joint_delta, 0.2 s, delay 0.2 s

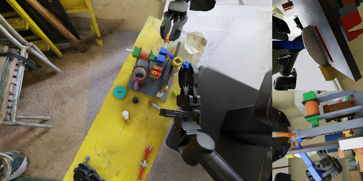R joints -32 -47 69 -67 110 33 -79, 357 -113 200, -10 99 11, -98 -11 17, 10. L joints 27 23 -20 -107 59 18 -46, 232 -43 171, 42 -89 17, -46 -5 89, 18. Camera 314 268 913, 9 -18 -98, -90 -44 0

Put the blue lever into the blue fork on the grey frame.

R500500500500500500500490 L495502505494515516512482
